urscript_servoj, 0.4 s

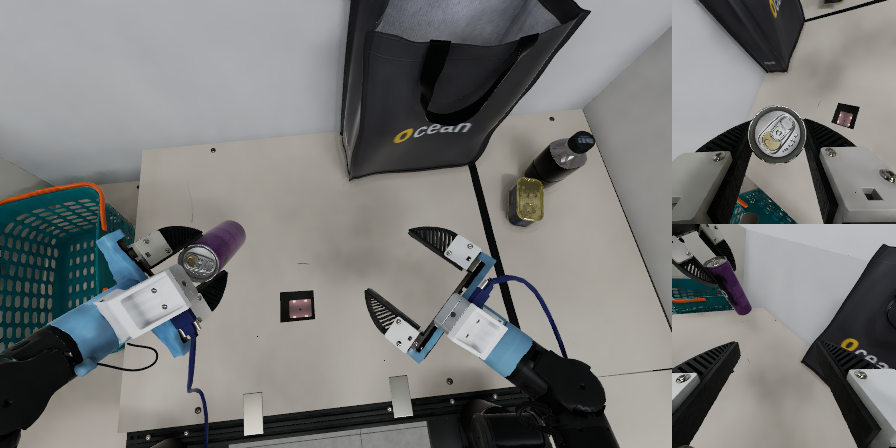R joints -5 47 -24 -88 -45 56, 259 -133 235, 73 66 -21, 68 -66 31, 95. L joints -14 62 -59 -29 48 76, 298 134 246, 59 -48 -65, -81 -35 -47, 55. Camera 167 -40 716, 32 -3 -95, -11 -99 -1
servoj([-0.0885, 0.8198, -0.4127, -1.5295, -0.7936, 0.9843]) # right
rq_move(2) # right
servoj([-0.2521, 1.0842, -1.0269, -0.4980, 0.8387, 1.3305]) # left
rq_move(108) # left

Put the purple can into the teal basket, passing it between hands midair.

servoj([-0.1313, 0.8181, -0.3967, -1.5625, -0.8303, 0.9756]) # right
rq_move(0) # right
servoj([0.2416, 1.0198, -0.9833, -0.6340, 0.9327, 1.3249]) # left
rq_move(216) # left
